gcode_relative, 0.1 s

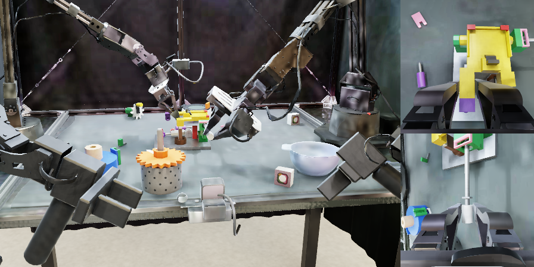R -108 -35 82, 35 59 -73, -3 -77 -64, 16. L 86 43 78, -2 -53 -85, -100 3 1, 16. Camera -1022 106 369, 95 -11 -30, -12 -99 0

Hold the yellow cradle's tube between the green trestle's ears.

T1 G91 G1 X3.1 Y0.0 Z0.2 A0.0 B0.0 C0.0 S0.0
T2 G91 G1 X0.3 Y0.0 Z0.0 A0.0 B0.0 C0.0 S0.0
